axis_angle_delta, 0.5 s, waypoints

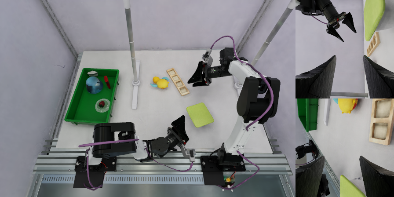R 389 -191 135, 22 83 -52, 23 -56 -80, 63. L 172 -119 128, 63 -78 -1, 0 1 -100, 49. Camera -118 20 847, 50 3 -87, 0 -100 -4

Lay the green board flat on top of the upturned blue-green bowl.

right position: 0.0 0.0 -0.1; rotation: 0.93 0.16 0.33 0.8; gripper: 6.4
left position: 0.7 -0.7 -0.9; rotation: -0.93 -0.05 0.37 1.1; gripper: 4.8
